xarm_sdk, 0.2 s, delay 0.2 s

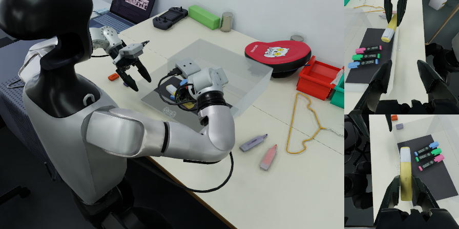R 302 -32 122, 10 64 -76, 98 -19 -3, 23. L 262 97 130, 7 -78 -62, -99 -10 2, 52. Camera -181 -432 667, 53 48 -70, 68 -74 0
right.set_servo_cartesian([302.3, -32.3, 122.4, -177.4, -40.5, 77.5])
right.set_gripper_position(239)
left.set_servo_cartesian([262.2, 97.3, 129.8, 177.9, -51.4, -82.4])
left.set_gripper_position(536)

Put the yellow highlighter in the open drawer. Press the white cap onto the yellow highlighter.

right.set_servo_cartesian([352.1, -35.0, 107.4, -177.8, -41.8, 65.1])
right.set_gripper_position(61)
left.set_servo_cartesian([267.3, 132.5, 127.2, 178.4, -51.9, -70.6])
left.set_gripper_position(533)
